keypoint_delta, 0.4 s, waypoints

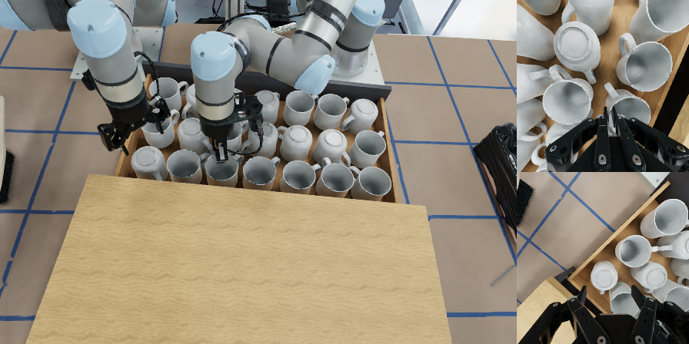R -216 643 434, -1 100 0, 74 0 67, 87. L -46 706 440, 1 100 -6, 20 -6 -98, 13. Camera 795, 6 87 49, 100 -7 0

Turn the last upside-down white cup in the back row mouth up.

R494573494497500498504500504 L497454500496501495495501504
